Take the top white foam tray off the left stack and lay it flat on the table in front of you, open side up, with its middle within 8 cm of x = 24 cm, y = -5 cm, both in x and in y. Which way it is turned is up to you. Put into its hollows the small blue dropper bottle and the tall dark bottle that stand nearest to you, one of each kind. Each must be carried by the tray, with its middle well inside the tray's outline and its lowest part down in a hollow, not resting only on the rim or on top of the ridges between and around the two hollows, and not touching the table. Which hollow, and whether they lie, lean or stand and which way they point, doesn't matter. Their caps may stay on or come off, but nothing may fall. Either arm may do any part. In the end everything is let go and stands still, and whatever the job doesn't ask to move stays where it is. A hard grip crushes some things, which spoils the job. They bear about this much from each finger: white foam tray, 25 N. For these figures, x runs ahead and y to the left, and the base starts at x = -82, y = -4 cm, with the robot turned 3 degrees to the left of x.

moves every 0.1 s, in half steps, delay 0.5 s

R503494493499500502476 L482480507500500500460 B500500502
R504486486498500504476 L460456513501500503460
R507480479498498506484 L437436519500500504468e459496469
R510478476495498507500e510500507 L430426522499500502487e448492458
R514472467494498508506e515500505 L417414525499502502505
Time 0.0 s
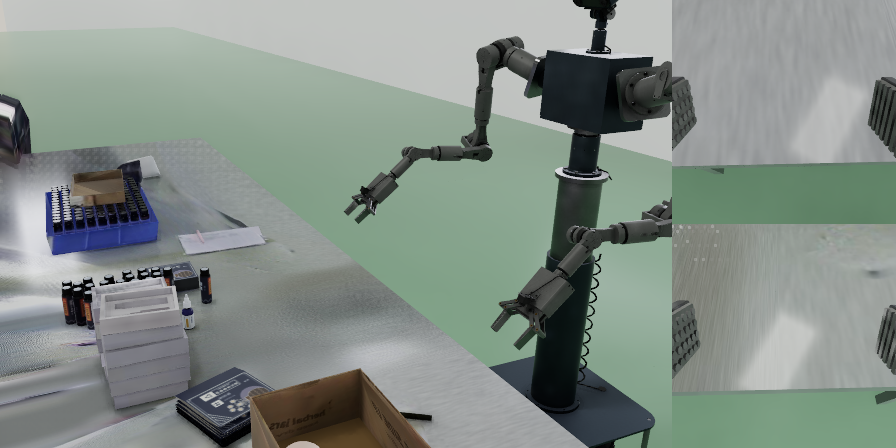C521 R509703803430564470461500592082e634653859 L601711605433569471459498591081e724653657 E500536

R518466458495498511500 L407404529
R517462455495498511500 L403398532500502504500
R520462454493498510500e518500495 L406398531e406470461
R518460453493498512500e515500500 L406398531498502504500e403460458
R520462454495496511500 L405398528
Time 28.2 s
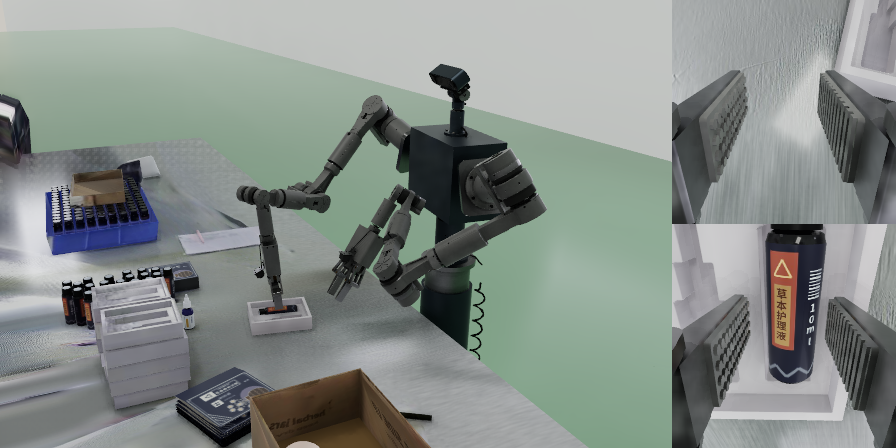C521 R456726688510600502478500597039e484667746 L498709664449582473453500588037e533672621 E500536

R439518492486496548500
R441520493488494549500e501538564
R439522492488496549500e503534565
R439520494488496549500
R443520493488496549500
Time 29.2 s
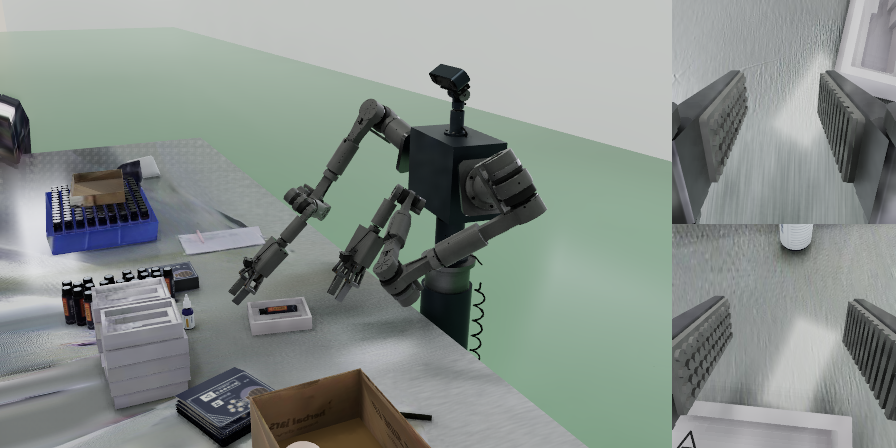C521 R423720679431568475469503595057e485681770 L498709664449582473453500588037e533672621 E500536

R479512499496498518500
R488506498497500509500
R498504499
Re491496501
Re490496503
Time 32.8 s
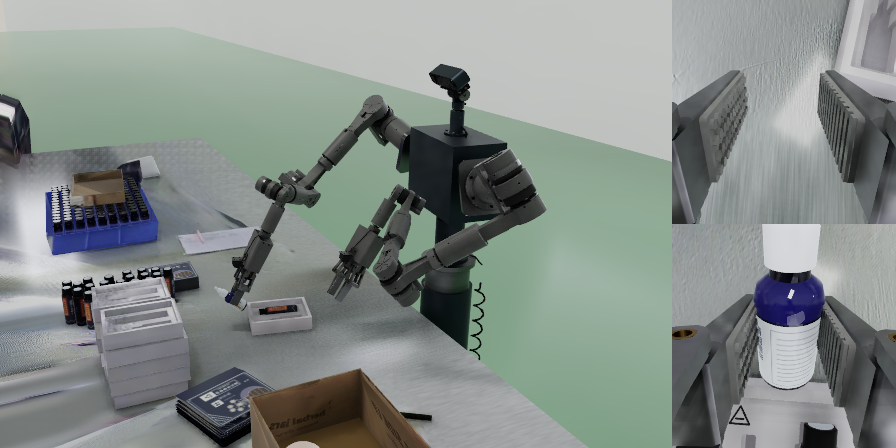C521 R428718673460591488473501596028e476663752 L498709664449582473453500588037e533672621 E500536

R552512503508502475490
R532508500503500484490
R515502499501500492490
hold
hold
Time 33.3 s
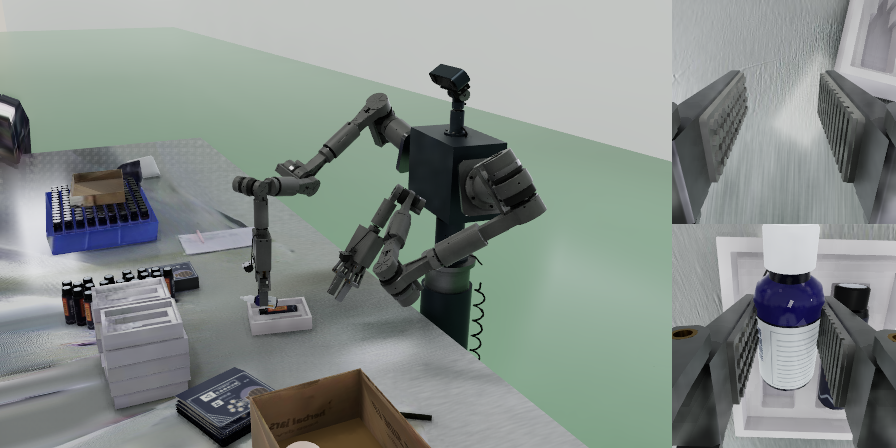C521 R449719674502600501477500597028e476650740 L498709664449582473453500588037e533672621 E500536

hold
hold
R520512505
R540524507
R544534507
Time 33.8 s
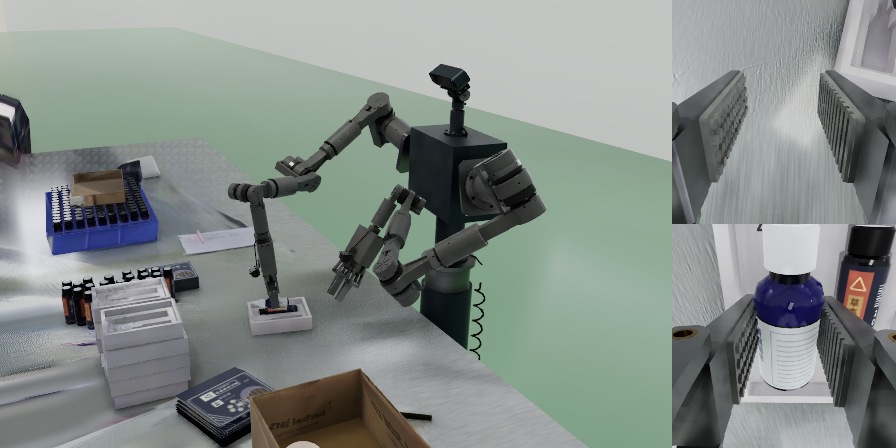C521 R456721674512599504478499597028e477647737 L498709664449582473453500588037e533672621 E500536

R542540508
R523538506
R508534503e494508513
R502518501500498500514e490498509
R499504504501498503514
R500500500499500502513
R500500500500500500507
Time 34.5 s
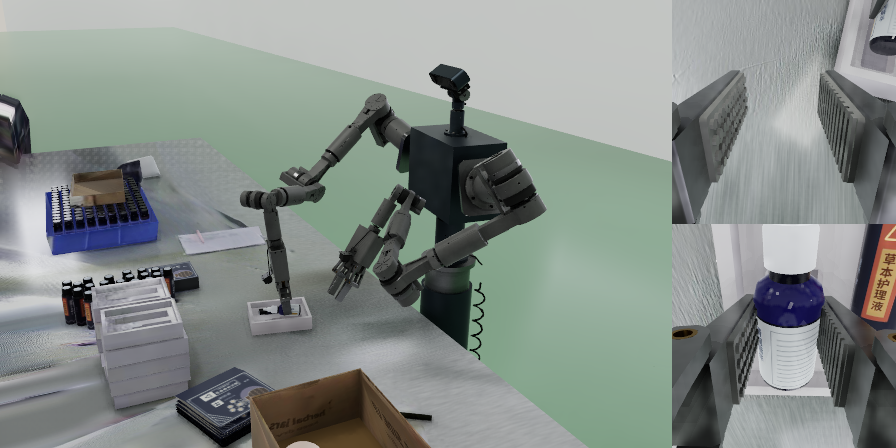C521 R465728675512599503477500597028e480656740 L498709664449582473453500588037e533672621 E500536

hold
hold
hold
R500482500
R500464500
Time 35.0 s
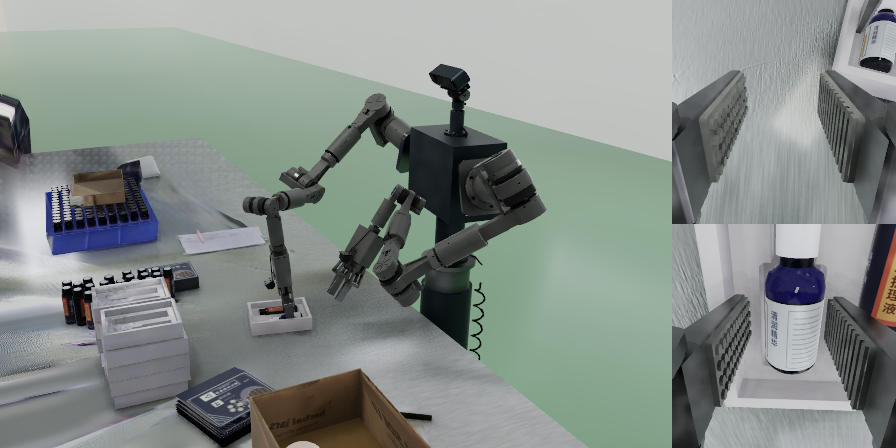C521 R466730675511599503476500597038e480657741 L498709664449582473453500588037e533672621 E500536

R496434505
R492410512
R486416516
R485430520e467470516
R489454513e474476514
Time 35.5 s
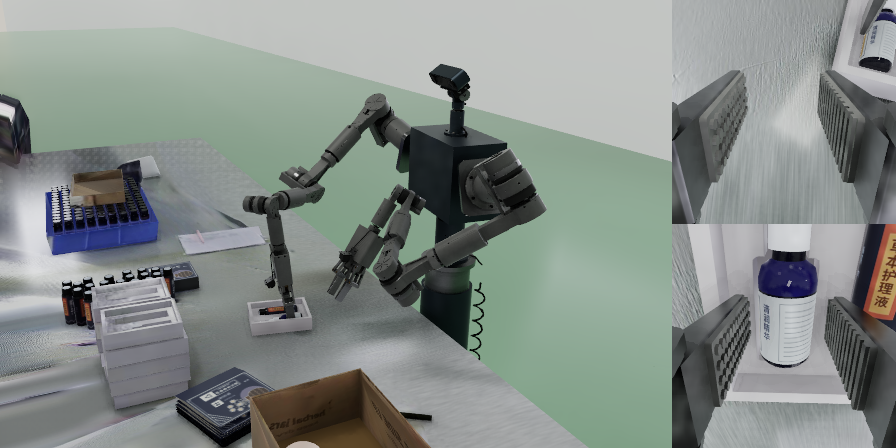C521 R466729676512599504476499597039e479656741 L498709664449582473453500588037e533672621 E500536

R490472509
R496488505
hold
hold
hold
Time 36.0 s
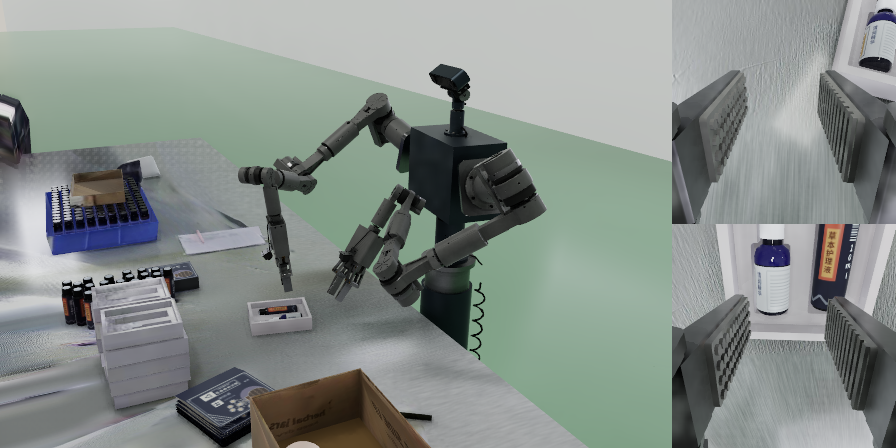C521 R464708679512599503476500597039e473650743 L498709664449582473453500588037e533672621 E500536

hold
hold
hold
hold
hold
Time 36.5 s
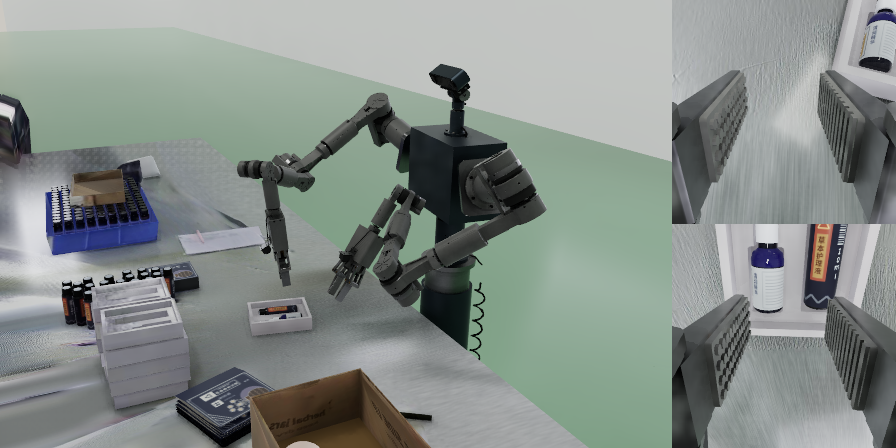C521 R463706680511599503476500597039e472648743 L498709664449582473453500588037e533672621 E500536

hold
hold
hold
hold
hold
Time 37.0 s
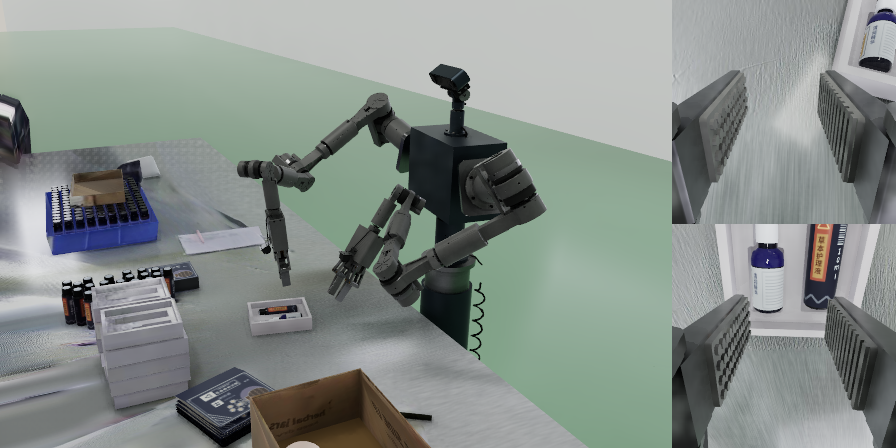C521 R463706680511599503476500597039e472648743 L498709664449582473453500588037e533672621 E500536

done
